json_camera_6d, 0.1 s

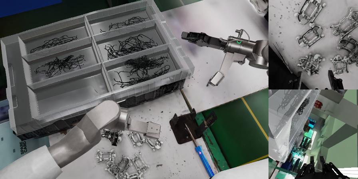R 175 -186 768, -92 -29 24, -23 -7 -97, 14. L -64 162 831, -2 38 92, -18 91 -38, 61. Camera 905, -1 -45 -89
{"right": {"position": [0.175, -0.186, 0.768], "rotation": [-0.302, 0.953, 0.004, -0.233, -0.069, -0.970], "gripper": 0.014}, "left": {"position": [-0.064, 0.162, 0.831], "rotation": [0.984, 0.169, -0.052, -0.176, 0.908, -0.381], "gripper": 0.061}}

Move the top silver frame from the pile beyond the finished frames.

{"right": {"position": [0.168, -0.187, 0.764], "rotation": [-0.234, 0.966, 0.110, -0.255, 0.048, -0.966], "gripper": 0.014}, "left": {"position": [-0.065, 0.164, 0.836], "rotation": [0.956, 0.293, 0.002, -0.272, 0.890, -0.365], "gripper": 0.060}}
